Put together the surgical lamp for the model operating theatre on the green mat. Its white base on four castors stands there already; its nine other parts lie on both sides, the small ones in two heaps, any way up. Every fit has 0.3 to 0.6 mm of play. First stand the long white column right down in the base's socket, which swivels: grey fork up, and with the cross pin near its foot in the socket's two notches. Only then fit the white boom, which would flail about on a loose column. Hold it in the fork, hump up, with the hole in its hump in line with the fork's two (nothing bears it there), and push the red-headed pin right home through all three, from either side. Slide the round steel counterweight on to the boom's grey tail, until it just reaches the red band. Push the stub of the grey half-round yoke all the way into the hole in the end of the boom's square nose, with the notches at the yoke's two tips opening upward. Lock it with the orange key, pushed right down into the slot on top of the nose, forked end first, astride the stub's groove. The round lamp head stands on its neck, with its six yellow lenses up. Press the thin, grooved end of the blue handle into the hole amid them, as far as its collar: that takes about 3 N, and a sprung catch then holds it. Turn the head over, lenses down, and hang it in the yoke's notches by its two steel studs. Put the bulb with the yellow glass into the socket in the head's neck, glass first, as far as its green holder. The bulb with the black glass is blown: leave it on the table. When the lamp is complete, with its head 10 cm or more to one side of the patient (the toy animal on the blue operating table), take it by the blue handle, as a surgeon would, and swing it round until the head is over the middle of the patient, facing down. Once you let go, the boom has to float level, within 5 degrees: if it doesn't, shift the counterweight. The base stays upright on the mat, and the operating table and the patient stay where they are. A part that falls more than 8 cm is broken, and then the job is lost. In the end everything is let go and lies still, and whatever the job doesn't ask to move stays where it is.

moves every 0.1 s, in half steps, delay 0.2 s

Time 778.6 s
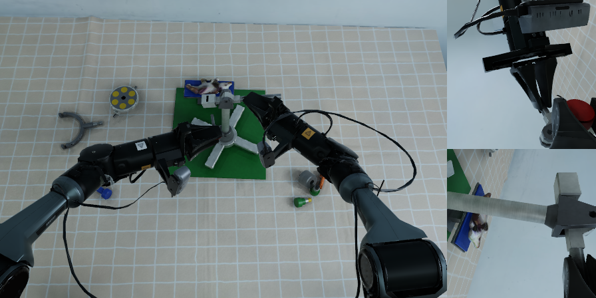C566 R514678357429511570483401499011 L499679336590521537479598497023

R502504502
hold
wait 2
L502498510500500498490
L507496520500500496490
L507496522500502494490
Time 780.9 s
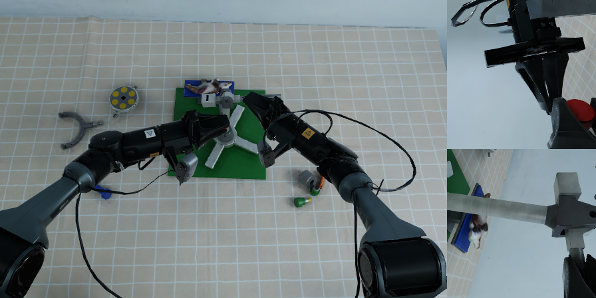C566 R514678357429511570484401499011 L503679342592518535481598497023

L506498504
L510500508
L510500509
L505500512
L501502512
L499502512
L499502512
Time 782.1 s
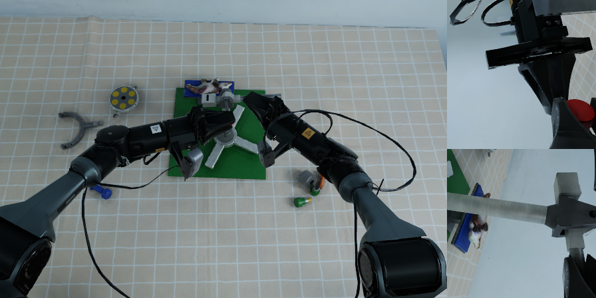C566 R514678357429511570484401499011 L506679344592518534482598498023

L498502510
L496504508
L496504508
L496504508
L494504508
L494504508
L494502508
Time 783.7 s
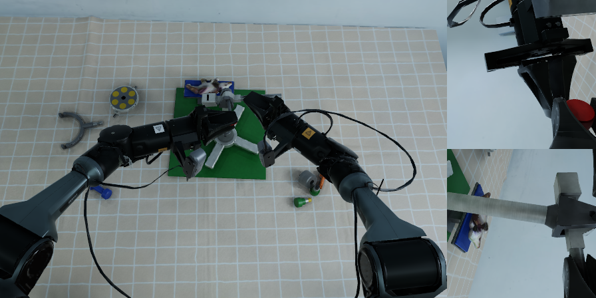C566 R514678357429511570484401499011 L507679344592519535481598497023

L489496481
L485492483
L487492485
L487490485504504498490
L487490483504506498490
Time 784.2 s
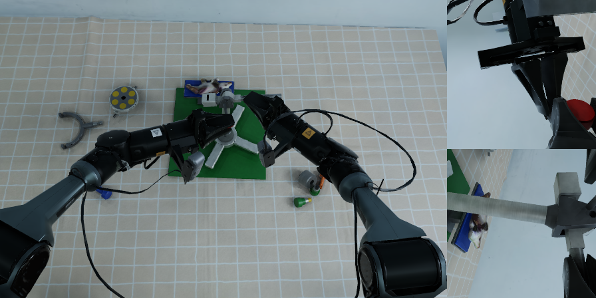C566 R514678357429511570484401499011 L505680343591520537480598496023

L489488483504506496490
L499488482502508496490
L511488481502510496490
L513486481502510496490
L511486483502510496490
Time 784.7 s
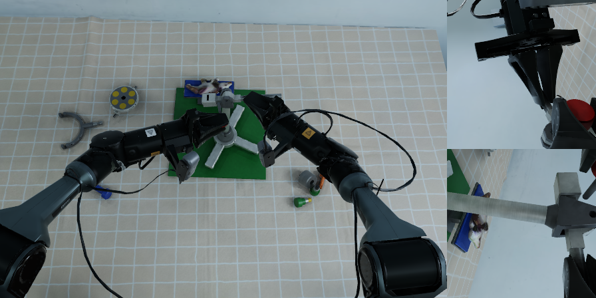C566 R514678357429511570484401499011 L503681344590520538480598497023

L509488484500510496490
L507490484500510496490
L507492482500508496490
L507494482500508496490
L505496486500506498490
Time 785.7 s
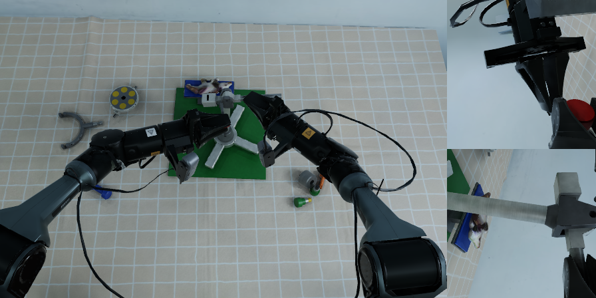C566 R514678357429511570484401499011 L504679342592518535481598498023

L500498508498502500490
L502496510
L503496514
L503498514
L503500514
L503498514
L503498516
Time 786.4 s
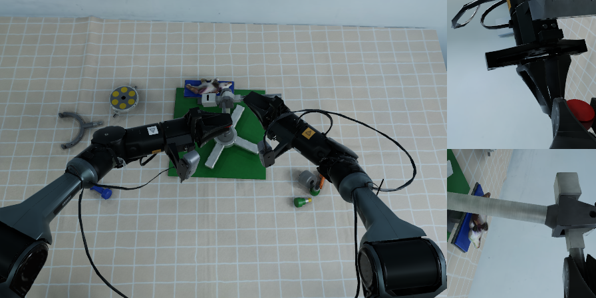C566 R514678357429511570484401499011 L505679343593519533481598497023

L505500514
L507500512498500500490
L506500510
L504500510
L502500510
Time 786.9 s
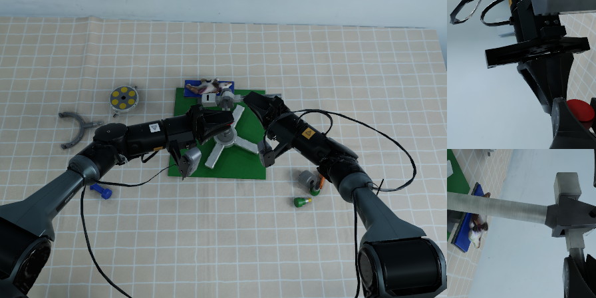C566 R514678357429511570484401499011 L506679344593519532481598496023

L501500512
L501500512
L501500512
L498498510
L498498506
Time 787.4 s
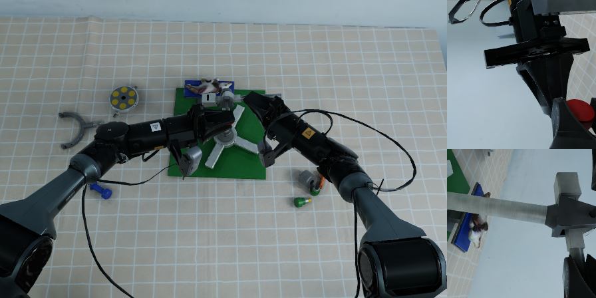C566 R514678357429511570484401499011 L506679344593519532481598496023

L498498504
L498498504
L498498504
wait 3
L498498504
L496498506502498500490
L496496504
L498496504
L498498504
L498496504
L496496504
L496496504
L498498504
L498496504
L498498504
L498498502
L498498502
L498498502
L498498502
L498498502
hold
hold
L498498504
L496496504
L496496504
L496496506
L496496506
L496496506
L496496504
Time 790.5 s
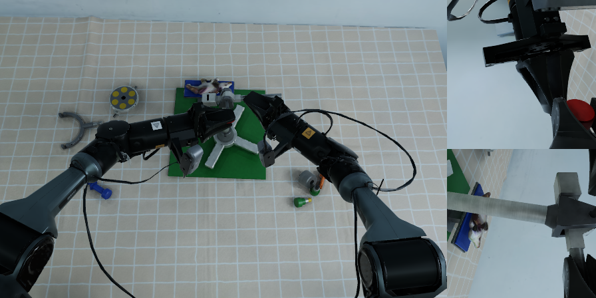C566 R514678357429511570484401499011 L506679345593519532481598497023

L496496504
L496496504
L496496504
L496496504
L496496504
L498498504
L498498504
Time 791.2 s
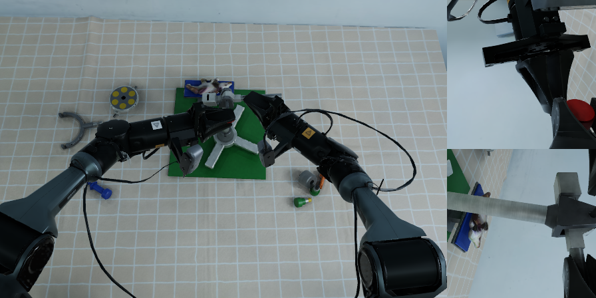C566 R514678357430511570484401499011 L506679345593520532480598497023

L498498504
L498498502
L498498502
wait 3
L500498494
L501498486
L501498480
L501500474
L503498474502504500490
L505498474502508500490
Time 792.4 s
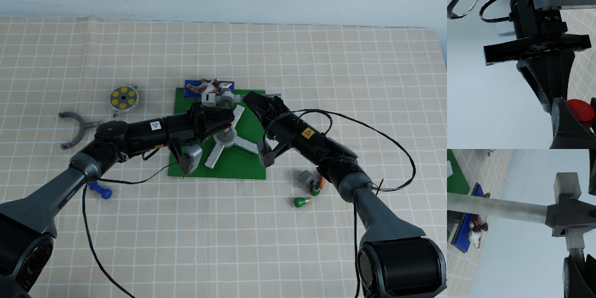C566 R513678357429511570484401499011 L505679345592519534481598496023

L507496478502520500490
L507492478504530498490
L503494476504540498490
L501496476502542500490
L501498472500540500490
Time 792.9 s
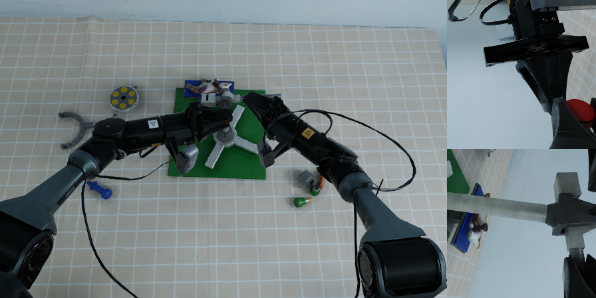C566 R514678357429511570484401499011 L504679345595518524481598499023

L499502470500534502490
L503500470500524502490
L507500472498516500490
L509500474498512500490
L509500472498512500490
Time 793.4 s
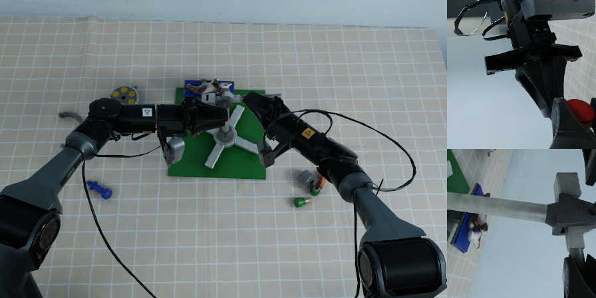C566 R514678357429511570484401499011 L503679345597519512481598502023

L509500472498512500490
L509500472498512500490
L509500474498510500490
L509500476498510500490
L509500478500510500490
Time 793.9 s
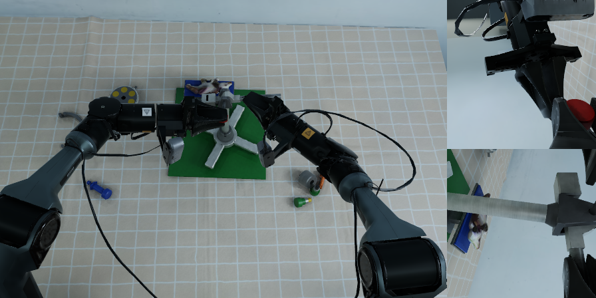C566 R513678357429510570484401499011 L503679345598519511481598502023

L509500478500508500490
L509500480500508498490
L505500484500506498490
L505500484500506498490
L505500486
L505500486
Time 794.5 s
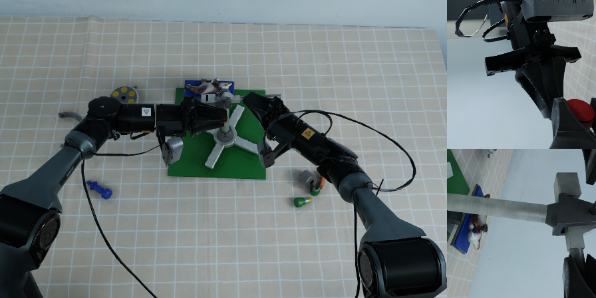C566 R513678357429510569484401499011 L503679345598519510481598502023

L505500488
L505500488
L505500488
L505500488
L505500488
L505500488
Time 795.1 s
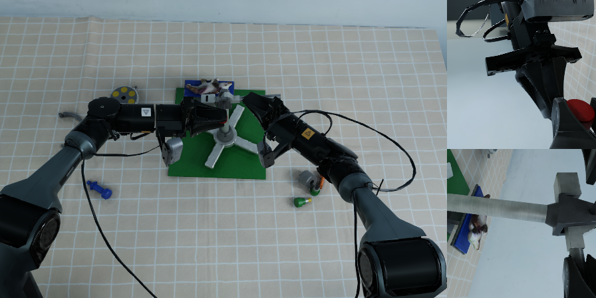C566 R513678357429510569484401499011 L503679345598518511481598502023

L505500488
L506500490
L506500490
L505500488
L505498484
L505496478502502500490
L505496482502504500490
L505498488502506500490
R502500504 L508496490502506500490
R502500504 L507496488502506500490
R502500504 L507496488502506500490
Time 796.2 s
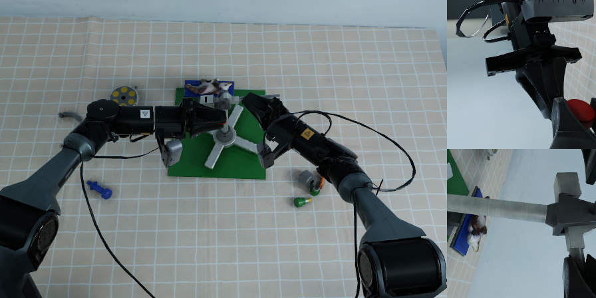C566 R513678356428510569484401498011 L502679344598518512482598503023

R502500504 L507496488502506500490
R502500504 L507496488502506500490
L507496488502506500490
L507496488502506500490
L507496488502506500490
L507496488502506500490
L507496488502506500490
L507496488502506500490
L507496488502506500490
L507496488502506500490
L507496488502506500490
L507496488502506500490
L505498486
L505498482502502500490
L505498484502504500490
L506496490
R504500502 L508496490502508500490
R504500502 L507496488502508500490
L507496488502508500490
L507496488502506500490
L507496488500506500490
L505496488500506500490
L505496488502506500490
L505496488502506500490
L505496488502506500490
L505496488500506500490
L507496488500506500490
L505496488500506500490
L505496488502506500490
L507496488502506500490
L507496488502506500490
L503496488504504500490
L501496486506500500490
L500498490
L500498494
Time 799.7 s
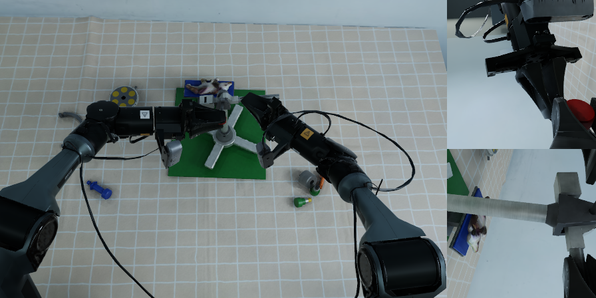C566 R512678356428510569484401498011 L502679344598517512482598504023

R496500494 L493504524502490504490
R496498492 L485524557498478508490
R496498492 L483530565496476510490
R496500494 L481530565496476510490
R496500494 L479530565496476510490
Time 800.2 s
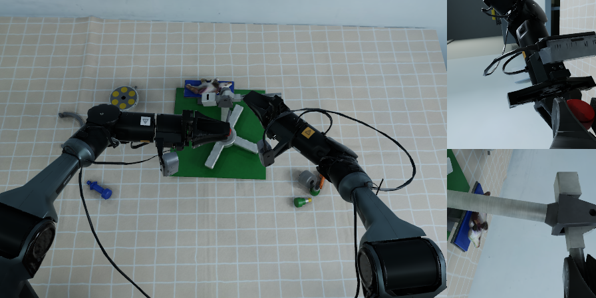C566 R514678357430511570484401499011 L504674335599512501488599509023

R496502496 L479532565496476510490
R498502496 L481532563496476510490
R498500496 L481532563496476510490
R498500496 L481534563494478510490
R498502496 L481532561494478510490
R496502496 L483532561494478508490
R496500498 L487532555496478508490
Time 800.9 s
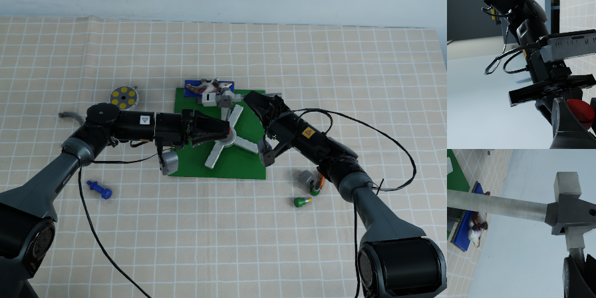C566 R514678357430511570484401499011 L504674336599513502487599509023

R496500498 L490528545498480508490
L494518536498484506490
L495510524500488504490
L499506516500492502490
L500502508
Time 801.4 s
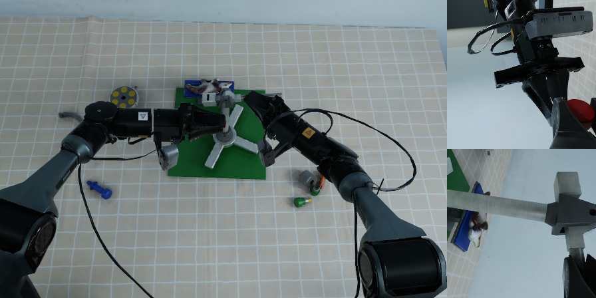C566 R514678357430511570484401499011 L502678342598516509483598506023

hold
hold
hold
hold
hold
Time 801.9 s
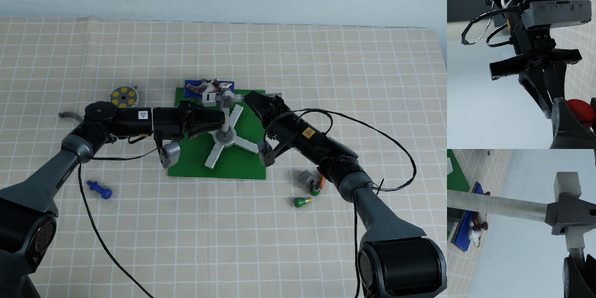C566 R514678357430511570484401499011 L502678343598517512483598506023

L500500492
L501500486
L501500482
L503496480
L509494482500502500490
L515496485500506500490
L515496489
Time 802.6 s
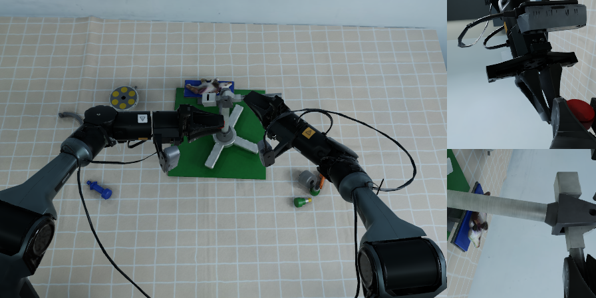C566 R514678357430511570484401499011 L501679341598517512482598505023

L514496495498506500490
L512498499
L508500498
L506502494
L506500492
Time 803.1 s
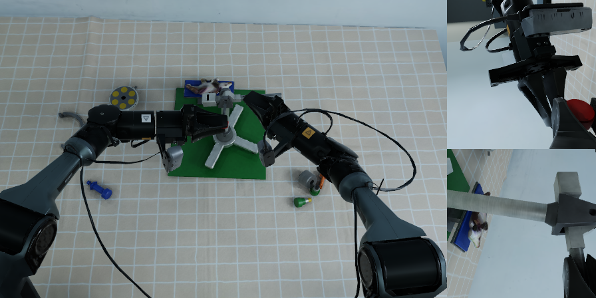C566 R514678357429511570484401499011 L503679342598517511483598505023

L506500492
L506500492
L506500494
L504500494
L502498496
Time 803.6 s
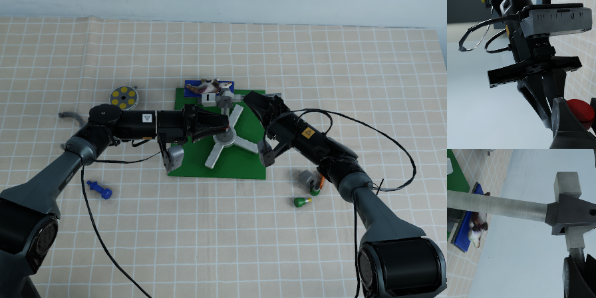C566 R514678357429511570484401499011 L504679341598517510482598505023

hold
hold
hold
hold
L498500506
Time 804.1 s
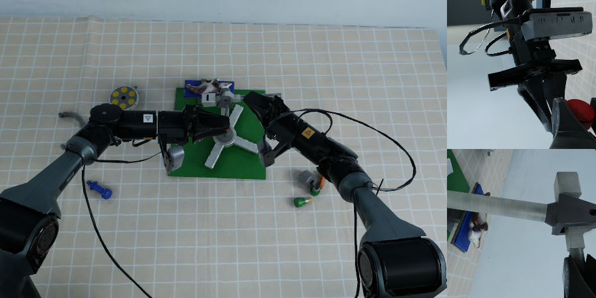C566 R514678357429511570484401499011 L504679341598517509482598505023

L496500510498500500490
L495502514496500500490
L493502516
L493502516496500500490
L493502516
L493502514
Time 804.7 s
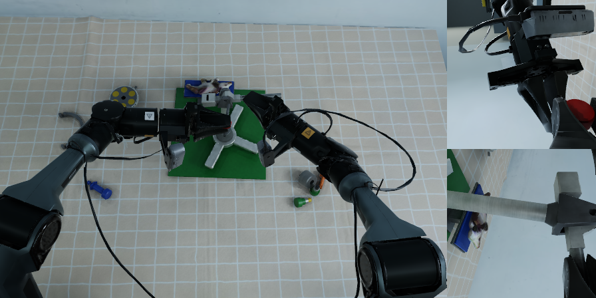C566 R514678357429511570484401499011 L504679342598517507482598503023

L493502512
L492500510
L491500510
L491500510
L489500511
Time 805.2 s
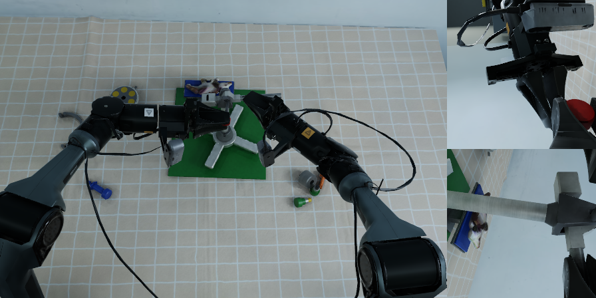C566 R514678357429511570484401499011 L504679344598517507482598503023

L489500511
L491500510
L492502510
L492502510
L492502510
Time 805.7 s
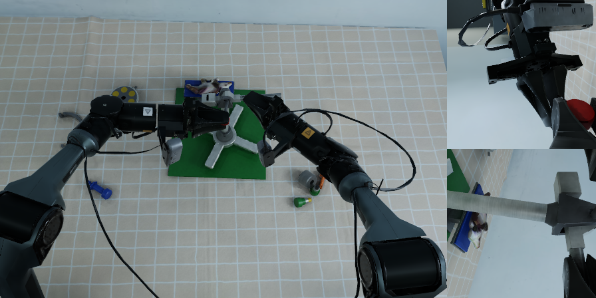C566 R514678357429511570484401499011 L504679344598517506483598503023

L494502510
L494502508
L496502508
L496502508
L496502508
L496502506
L498500504
L498500504
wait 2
L504500496
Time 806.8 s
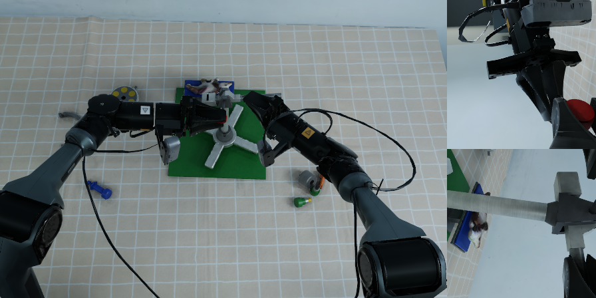C566 R514678357430511570484401499011 L502679345598517507483598503023

L504500496
L504500496
L504500496
L504500498
L504500498
L502500500
hold
L498500502
L498498504
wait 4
L498498500
L496498502
L496496502
L496496504
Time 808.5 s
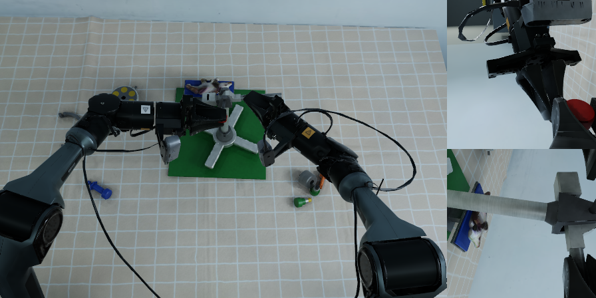C566 R514678357430511570484401499011 L502679345598517507482598502023

L496498504
L494498504
L494498504
L494498504
L496498504
L496498504
L496498504
L496498504
L496498502
L496498502
L496498502
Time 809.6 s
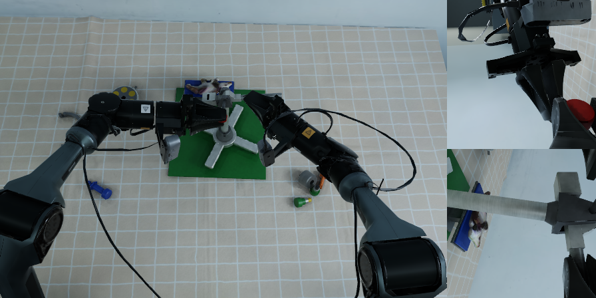C566 R514678357430511570484401499011 L502679345598517506482598502023

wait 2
L500498494
L499498488
L501498482
L503500478
L505498476
L505498472502500500490
L511494477502492498490
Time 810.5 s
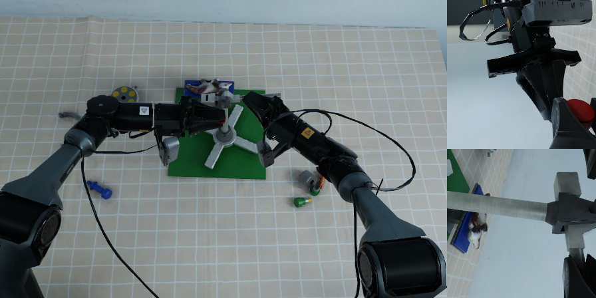C566 R513678357429511570484401499011 L502679344598517508483598502023

L515490485504482498490
L521490485504474498490
L521492487502466498490
L517498485500466500490
L511502483500470502490
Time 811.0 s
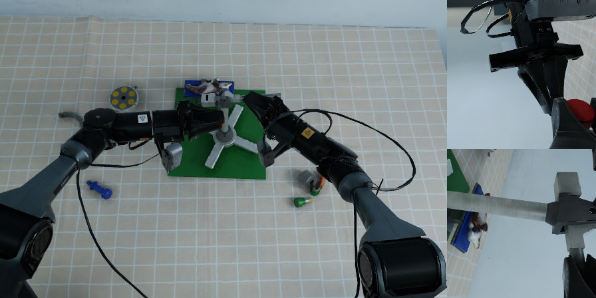C566 R513678357429511570484401499011 L502678344596516523484599500023

L513504485500484504490
L519504485
L525500479
L525498473500508500490
L525496473500510500490
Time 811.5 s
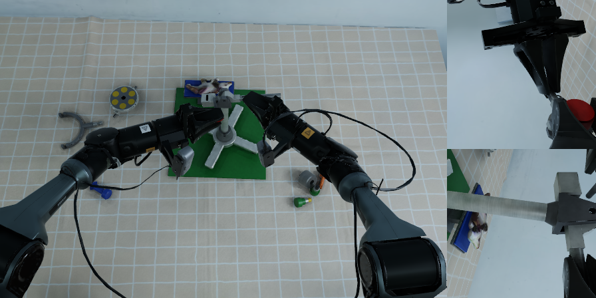C566 R513678357429511570484401499011 L500679346590518540482598496023

L523496473500510500490
L523496473500510498490
L523496473502510500490
L521496475502508500490
L513496481502506500490
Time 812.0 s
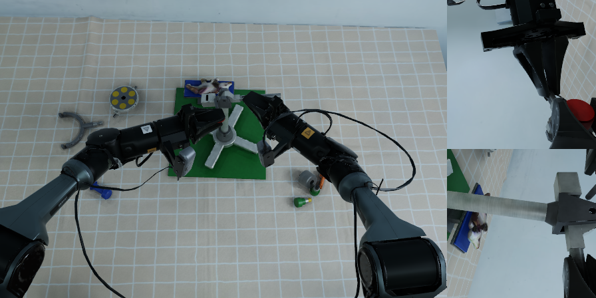C566 R513678357429511570484401499011 L502679345590518539482598496023

L507496488
L502498492
L500500496
hold
hold
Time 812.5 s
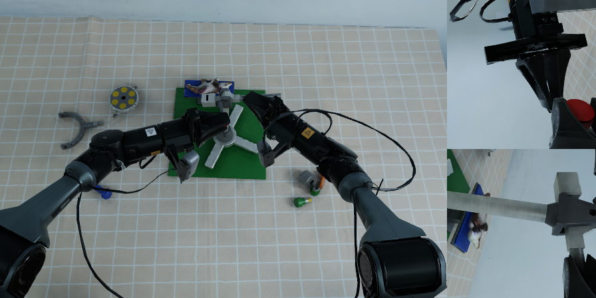C566 R513678357429511570484401499011 L503679343591518537482598497023

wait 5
L502498504
L502496508498502498490
L504496510
L505496514
L505502516
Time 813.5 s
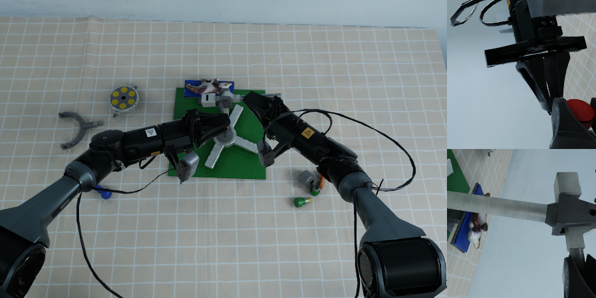C566 R514678357429511570484401499011 L504678342592518535482598498023

L505504516
L505504514
L507504514
L507504514
L507506514
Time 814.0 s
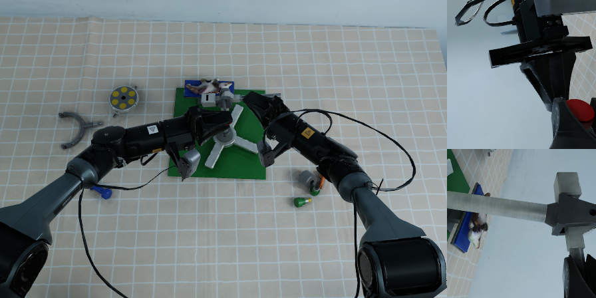C566 R514678357429511570484401499011 L505678344592517535482598498023

L505506512
L503506512
L503504512
L503506512
L500506510
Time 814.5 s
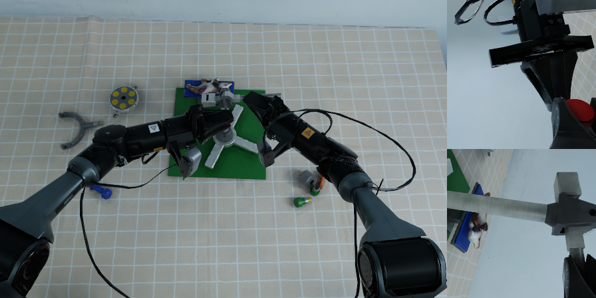C566 R514678357430511570484401499011 L506678344592517534482598498023

L498506508
L498504508
L498502506
L498502506
L496502504
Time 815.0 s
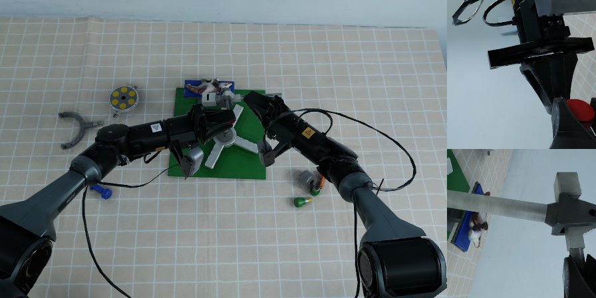C566 R514678357430511570484401499011 L506678344593517534483598497023

L496500504
L496500504
L498500504
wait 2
L496502502
L494502502
L492504502
L490506504
L490506504
L488508505
L488508505
L488508505
L488508505
L488508505
L490506504
L494504504
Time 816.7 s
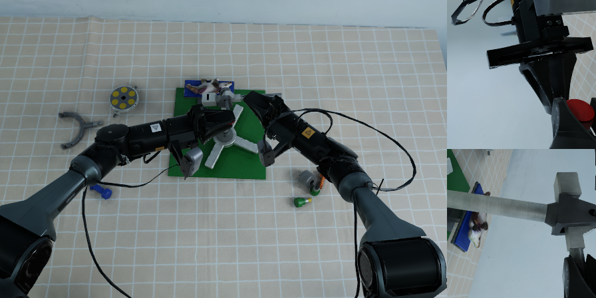C566 R514678357430511570484401499011 L506679344593517534482598497023

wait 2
L496498502
L496496502
L496496502
L496494502
L496494502
L496494502
L496494502
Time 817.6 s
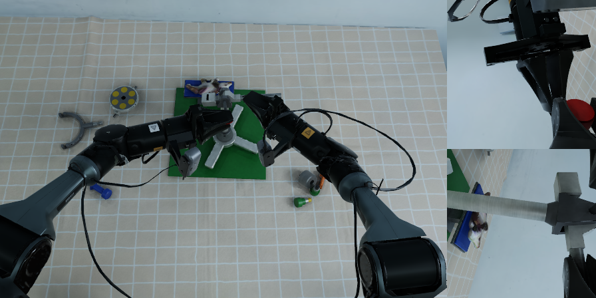C566 R514678357430511570484401499011 L505679345592517534483598497023

L496494502
L498494500
L498494500
L498496500
L498496500
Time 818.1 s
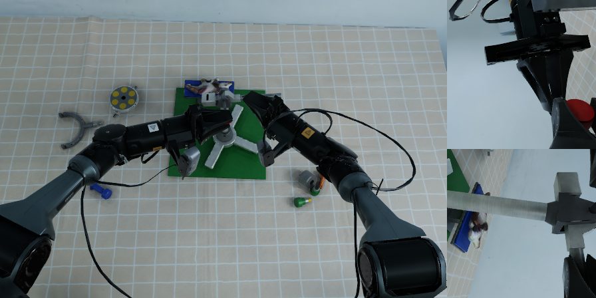C566 R514678357430511570484401499011 L505679345593517534483598496023

L500496500
L500496500
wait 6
L500498494
L501498488
L501500482
L503502480
L507504480
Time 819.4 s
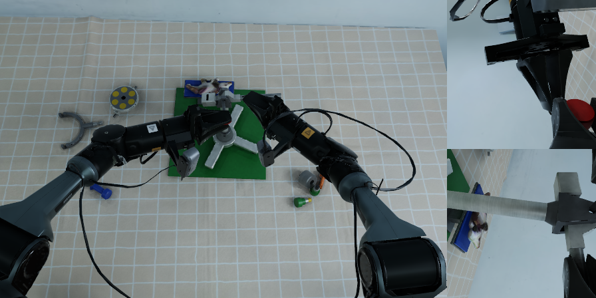C566 R514678357429511570484401499011 L504678344592518535482598497023

L505504480
L501504478
L505506478500506498490
L515506475500508498490
L523508477500510498490
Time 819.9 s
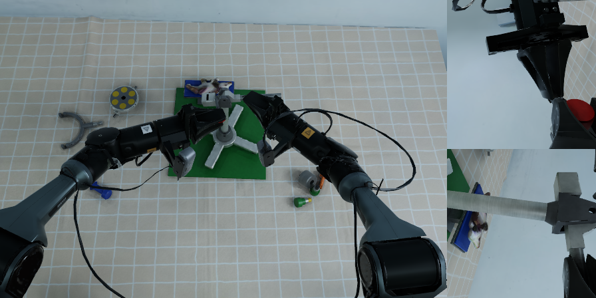C566 R514678357429511570484401499011 L500678345590518539482598496023

L525506477500512498490
L525506475500512498490
L525506475500512498490
L525506475500512498490
L523506475500512498490
L525506475500512498490
L521506477500510498490
L517504481498508498490
L511504487498506498490
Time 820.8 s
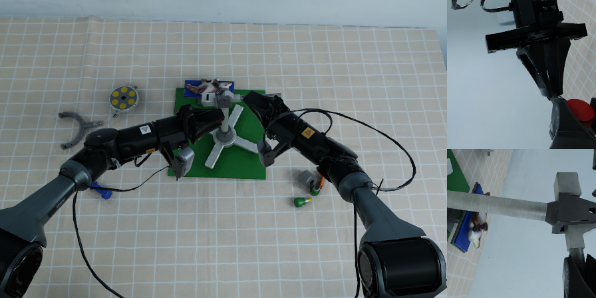C566 R514678357429511570484401499011 L502678344591518538482598497023

L504504494
hold
hold
hold
hold
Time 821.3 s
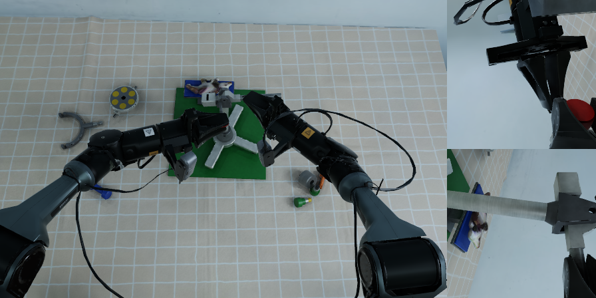C566 R514678357429511570484401499011 L503679343592517535483598497023

L500502504
L502502510496502500490
L503502512
L503498512
L500496510
L500494510
L502494510
L504494508
